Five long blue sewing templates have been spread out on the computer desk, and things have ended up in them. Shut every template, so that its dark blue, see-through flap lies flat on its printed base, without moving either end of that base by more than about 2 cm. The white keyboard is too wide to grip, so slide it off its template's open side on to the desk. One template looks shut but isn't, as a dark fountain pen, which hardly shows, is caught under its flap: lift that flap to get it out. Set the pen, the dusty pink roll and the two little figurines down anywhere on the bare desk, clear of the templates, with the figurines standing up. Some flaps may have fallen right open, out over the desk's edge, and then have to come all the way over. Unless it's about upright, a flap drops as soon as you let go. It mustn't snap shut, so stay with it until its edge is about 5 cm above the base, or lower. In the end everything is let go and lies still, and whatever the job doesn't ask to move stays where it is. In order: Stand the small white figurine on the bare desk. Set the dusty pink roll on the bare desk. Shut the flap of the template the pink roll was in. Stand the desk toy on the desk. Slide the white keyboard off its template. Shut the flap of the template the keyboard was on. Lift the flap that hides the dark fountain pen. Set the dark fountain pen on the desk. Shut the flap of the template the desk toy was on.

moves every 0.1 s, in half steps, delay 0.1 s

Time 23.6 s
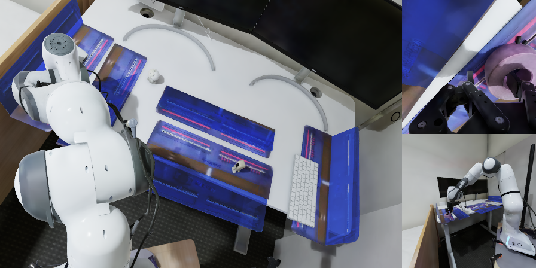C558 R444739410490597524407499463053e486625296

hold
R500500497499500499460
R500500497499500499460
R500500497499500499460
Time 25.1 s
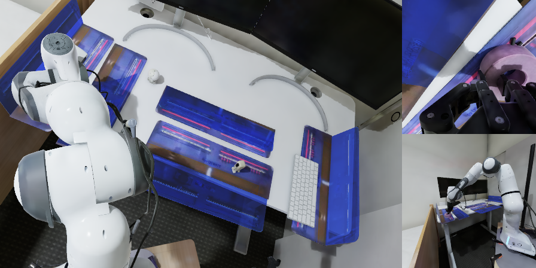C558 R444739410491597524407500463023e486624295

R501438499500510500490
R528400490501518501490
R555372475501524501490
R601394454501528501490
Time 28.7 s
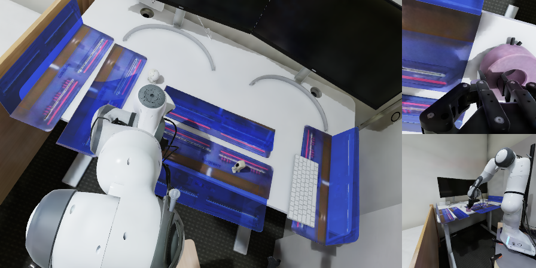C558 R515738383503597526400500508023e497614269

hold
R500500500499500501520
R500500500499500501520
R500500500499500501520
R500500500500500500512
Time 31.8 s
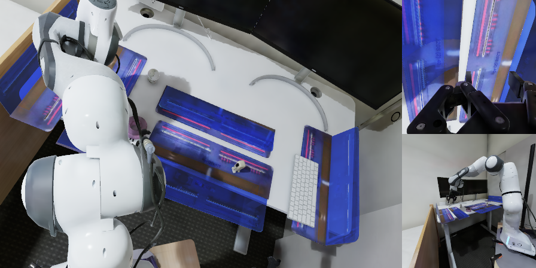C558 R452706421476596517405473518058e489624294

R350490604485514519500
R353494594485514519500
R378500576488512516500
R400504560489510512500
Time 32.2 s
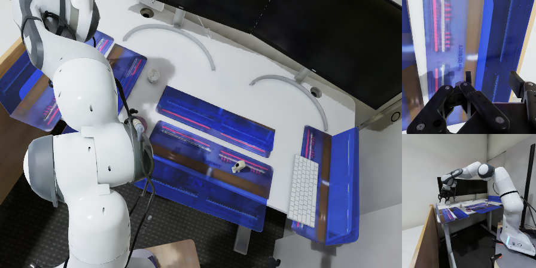C558 R431703432468594513409466523058e485633307

R429506546492510509500
R448506537492508506500
R466508526493508505500
R480510519493508505500
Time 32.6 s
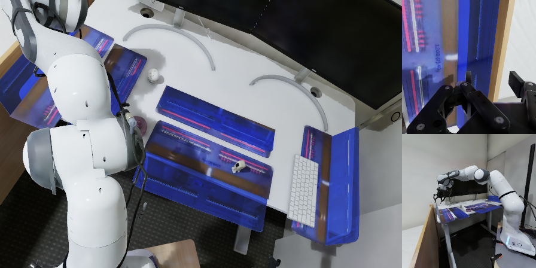C558 R422702436465593512410463524058e482640313

R486512512493508502500
R489512509493506502500
R492512506494506500500
R490514505494506500500
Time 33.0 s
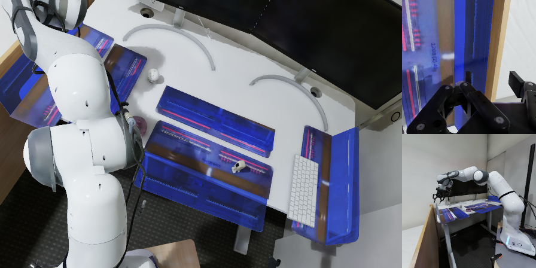C558 R422702437464593512411462525058e481642315

R490514505494506500500
R493510505
R497506503
hold
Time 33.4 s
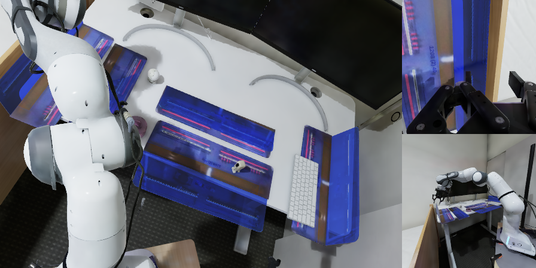C558 R420704438464593511412462528058e481643316

R503498500
R504496498
R504498498
R504500498
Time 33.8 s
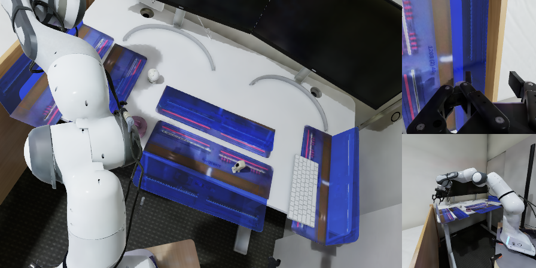C558 R420703438464593511412462528058e481644317

R504500498
R504500498
R504500498
R504500498
R504500498
R500524500
R494548500
R490572502
R486586506
R505576507506500500494
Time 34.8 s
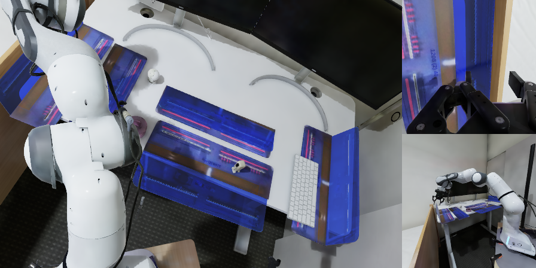C558 R420710437465593508412464529058e481645317

R526560502507498501494
R553536492509498502484
R576518482509498505489
R588514471508498510479
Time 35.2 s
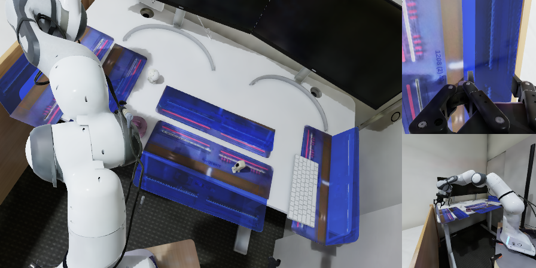C558 R425719438465593510411464530043e482644317

R590516463508498512489
R576528461508498512500
R562538461509496511507
R542542465508496510514
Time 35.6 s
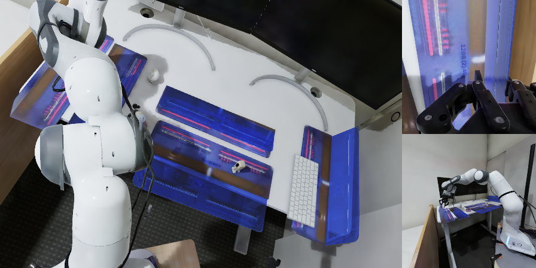C558 R438722435462592511413461530034e487639314

R531544469508496510511
R523542475507498507507
R520540478507498507500
R517536481507498504500
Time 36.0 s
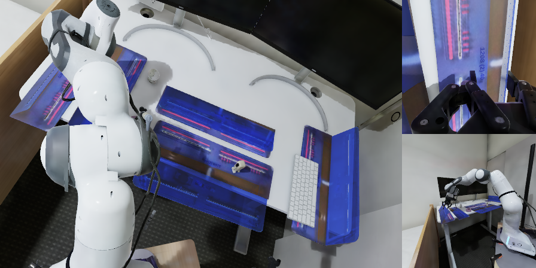C558 R443730432460591510414459529049e490637312

R515534484507498504500
R518528486507498504500
R521522486509498505500
R529512486509498505500
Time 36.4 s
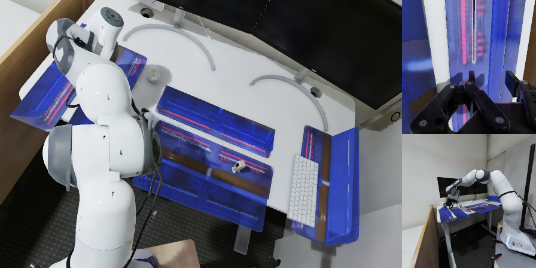C558 R447735431460591510413459529049e491637312

R533504484509500505500
R535496483507500504500
R530492481507500504500
R518492484507498504500
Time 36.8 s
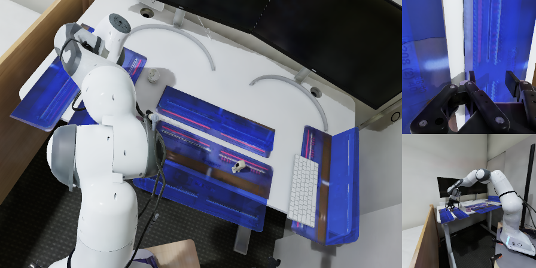C558 R452737429460591511414459529049e493636311

R506492487507498504500
R498494490507498504500
R495496493507498504500
R495496493507498504500
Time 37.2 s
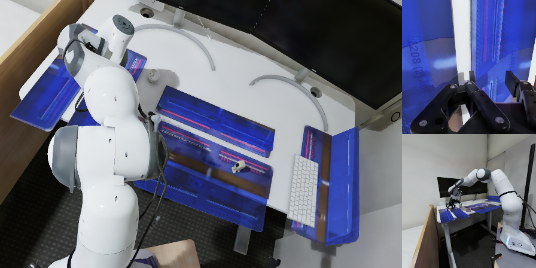C558 R454736429460591511414459529049e493635310

R497496494507498504500
R498496496506500503500
R501496496
hold
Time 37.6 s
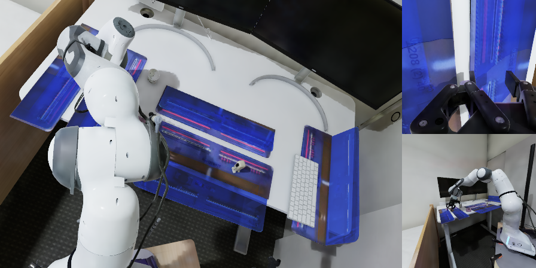C558 R453736428459590513414457527049e494634309

hold
hold
hold
R497502503
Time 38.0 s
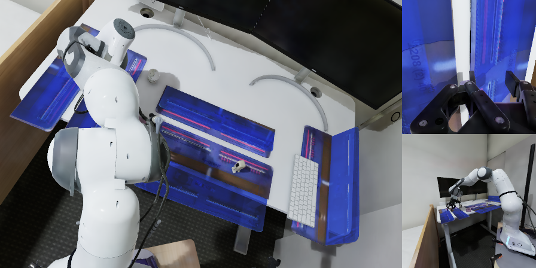C558 R453735427459590513414457527049e494633308

R497502503
R497502503
R499502504
R499502504
R503470503
R507440498
R547424478503496497500
R587416454503494494500
R625436427502492489500
R650456406502490486500
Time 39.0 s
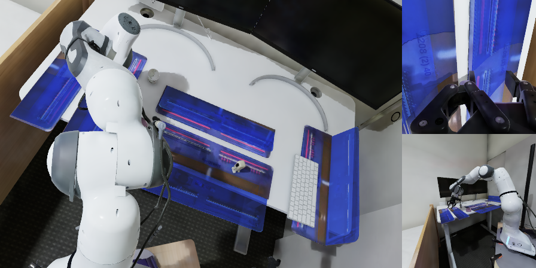C558 R459726428460590517413457525049e495630304

R657474394501488484505
R654482389501488484505
R651482389503488484500
R647480390503488484500
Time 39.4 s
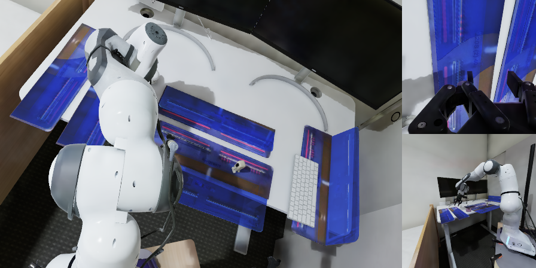C558 R486722416466592519409463519054e499622291

R646478392505488486500
R646478395505488486500
R648478396505488486500
R646480398505488486500
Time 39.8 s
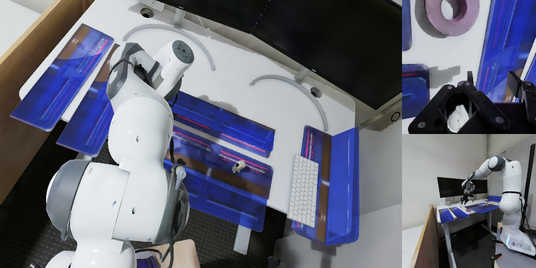C558 R509720403472594522406469514054e501617281

R645480399505488486500
R644480401503486484500
R645480402503486484500
R644478403503486484500
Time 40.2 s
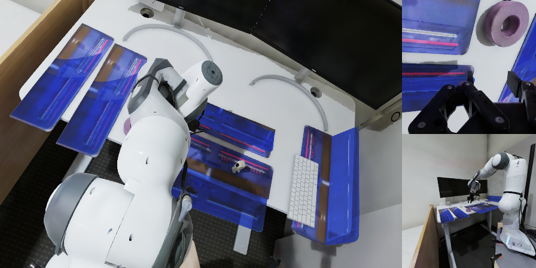C558 R532718391478594525403476508054e502615272

R644478403503486484505
R642478405505486486505
R641478406504488487505
R643480408504488487500
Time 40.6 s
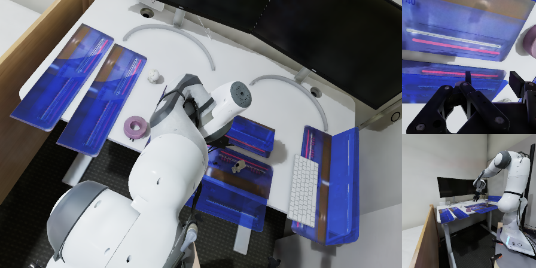C558 R555715379485594529402483503059e503614267

R641480409502486486500
R641480412502486486500
R643480413504486487500
R644478418504486487500
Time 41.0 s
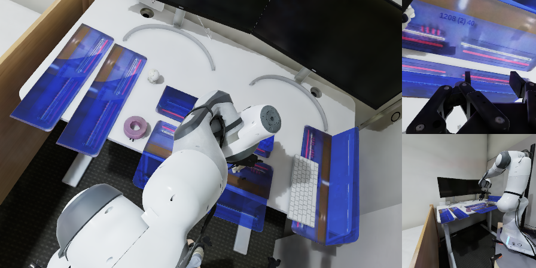C558 R578714366491594532400491498060e505614264

R642476423504486487500
R637478432504488490500
R614484452501488493500
R593488465501490496500
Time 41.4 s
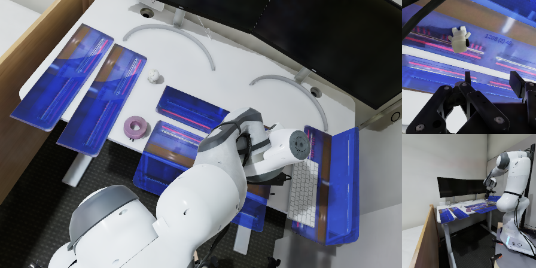C558 R598710353497593536400499494060e508614263

R568492481500492497500
R553494489500492500500
R534496495499494501500
R521496500497494503500
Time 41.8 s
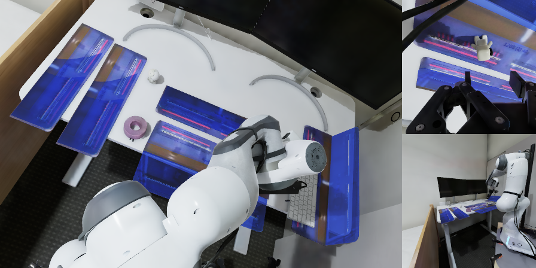C558 R606710350499593537400502492060e510614264

R513496504497496503500
R509494502499496504500
R509494502499496504500
R509494502497496506500
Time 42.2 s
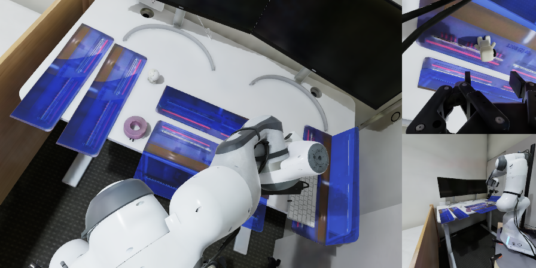C558 R606710350498593537400502491060e511615265

R509496502
R509498502
R504500501
R501502501
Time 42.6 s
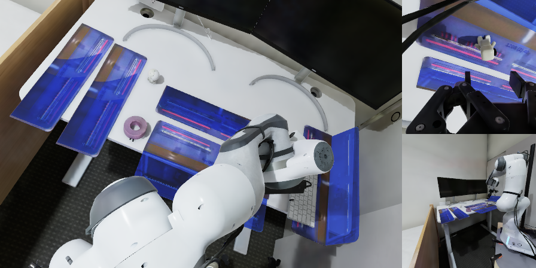C558 R608709350496593536401500490060e512615267

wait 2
R496498499
R496498499
R496498499
R496498499
R496498499
R496498499
R493524499501494499500
R493548499503488500500
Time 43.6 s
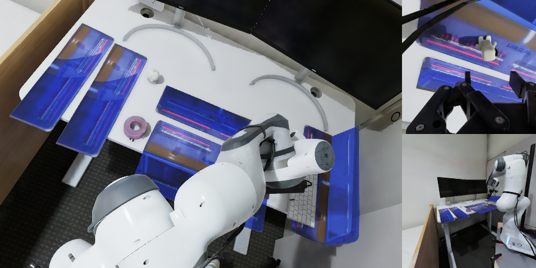C558 R608710350496593535401499489060e513615268

R491574498503484500500
R496592499503482497500
R502590504501486496500
R506580508500490494500
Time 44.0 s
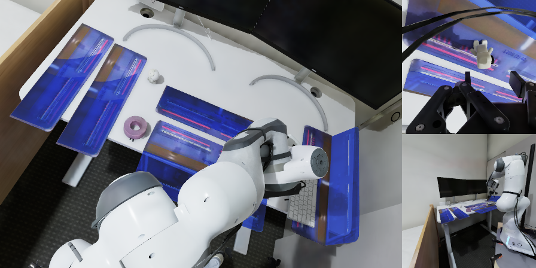C558 R605719350490593537402498480060e515616270

R509566514500496494500
R509554517501498493500
R508546518501500493500
R508542515501502493500
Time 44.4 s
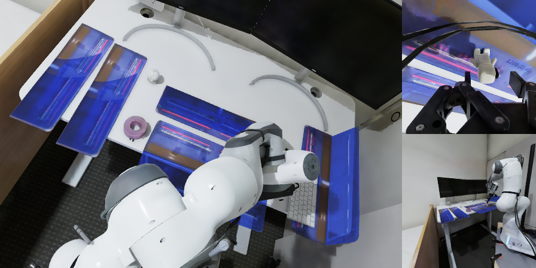C558 R605727352489592536403497477060e517618274

R508532512500502494500
R507522507500502494500
R509516505500502494500
R509510505501502493500
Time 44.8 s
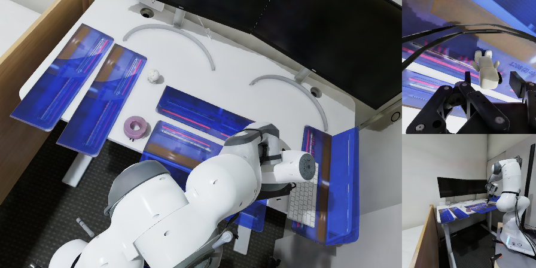C558 R605730353489593536403497477060e518618275

R509510505501502493500
R509510505500502494500
R506510503
R503510500
